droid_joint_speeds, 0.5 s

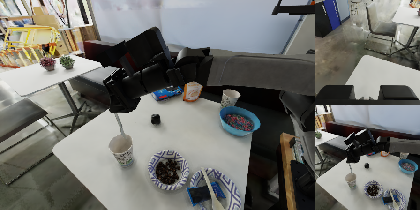R joints 21 127 128 -27 0 0, 579 226 267, 84 33 -43, 37 -93 0, 8. Camera 302 403 509, 45 -66 -60, -84 -55 -3

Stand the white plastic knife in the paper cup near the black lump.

[0.00, 0.35, 0.14, -0.02, -0.01, 0.00, 1.00]
